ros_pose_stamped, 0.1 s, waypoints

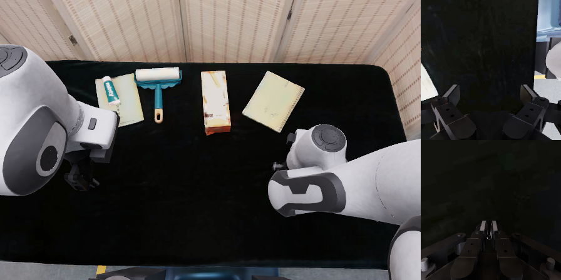R 389 -236 20, 1 0 -100, -17 -98 0, 7. L 317 255 289, -6 1 -100, -100 0 6, 85. Camera 152 -9 867, 38 3 -92, 7 -100 -1
right_pose: {position: {x: 0.3887, y: -0.2362, z: 0.0201}, orientation: {x: 0.996, y: -0.087, z: 0.004, w: 0.000}}
right_gripper: {position: 0.0071}
left_pose: {position: {x: 0.3170, y: 0.2547, z: 0.2891}, orientation: {x: 0.707, y: -0.706, z: -0.024, w: 0.020}}
left_gripper: {position: 0.0849}

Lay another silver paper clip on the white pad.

right_pose: {position: {x: 0.4730, y: -0.2363, z: 0.0870}, orientation: {x: 0.997, y: -0.082, z: 0.001, w: -0.001}}
right_gripper: {position: 0.0000}
